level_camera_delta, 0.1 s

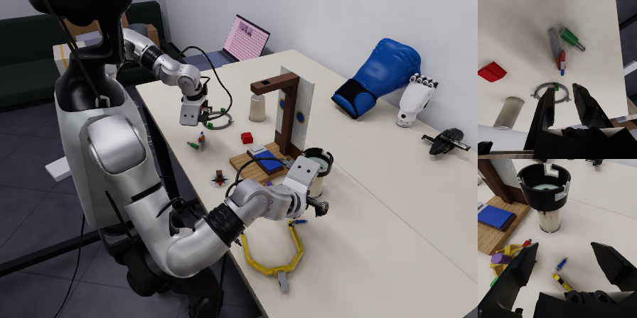R 151 512 460, 52 58 62, 78 -4 -62, 82. L -122 521 784, 4 97 23, -99 0 16, 26. Camera 585, 0 65 76, 100 1 0

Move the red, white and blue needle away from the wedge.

L501523504500499505501
